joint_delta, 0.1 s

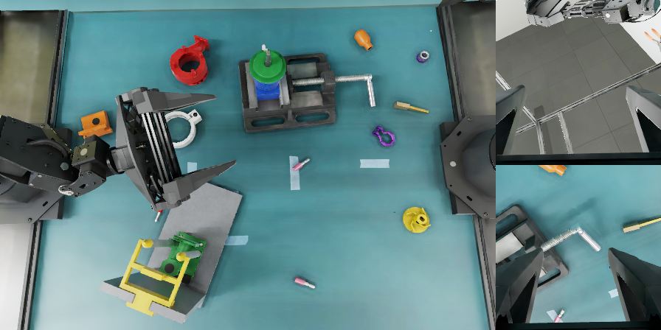R joints -45 -14 17 -5 84 73, 226 -268 235, 13 0 -99, -47 -88 -6, 49. L joints -12 -7 55 -26 -67 -143, -10 46 287, 19 -95 25, 91 27 33, 77. Camera -142 2 673, 23 2 -97, -1 -100 -2

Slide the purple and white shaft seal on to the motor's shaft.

R421490546515489497499 L500500500500500500501
